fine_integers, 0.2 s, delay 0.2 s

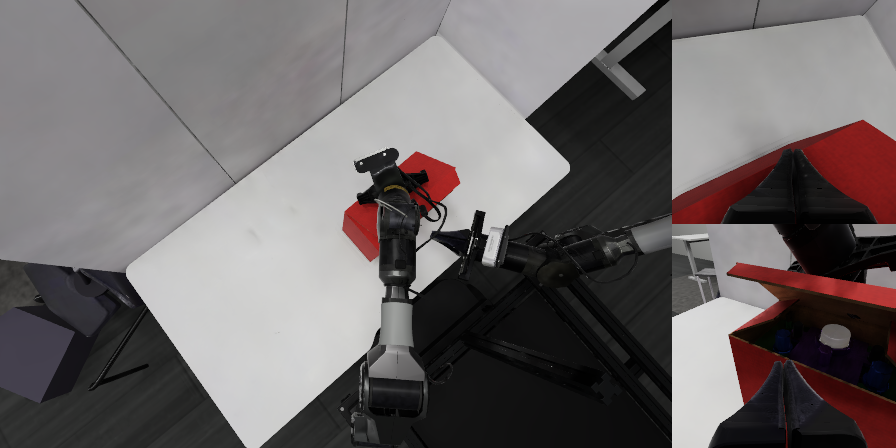R 235 -43 253, 81 54 -21, 55 -83 0, 0. L 399 -52 246, 43 -45 -78, -36 -88 31, 0. Camera 280 197 948, 15 -13 -98, -62 -78 1
23470,-4253,25346,-21073,-6394,-16966,0,39945,-5174,24571,26021,-3849,7280,0

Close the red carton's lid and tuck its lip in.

23466,-4247,25329,-21077,-6398,-16959,0,40507,-5513,23329,24491,-5091,9799,0
